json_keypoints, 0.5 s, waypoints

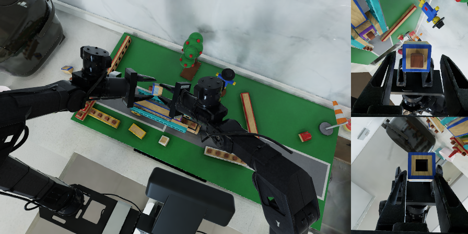R 389 141 210, 25 89 -38, -76 -6 -64, 30. L 389 180 207, 49 -71 -51, 76 6 65, 49. Camera 179 19 740, 27 10 -96, 35 -94 0
{"right": {"points": [358.9, 34.1, 255.2, 408.4, 142.4, 225.9, 369.9, 139.5, 193.4]}, "left": {"points": [330.2, 265.3, 267.7, 415.2, 182.5, 229.0, 362.9, 178.4, 184.3]}}

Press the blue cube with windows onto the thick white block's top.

{"right": {"points": [358.6, 34.1, 254.9, 396.8, 141.5, 216.2, 381.6, 140.4, 203.2]}, "left": {"points": [333.8, 261.2, 265.7, 402.7, 176.9, 213.5, 382.8, 175.4, 196.4]}}
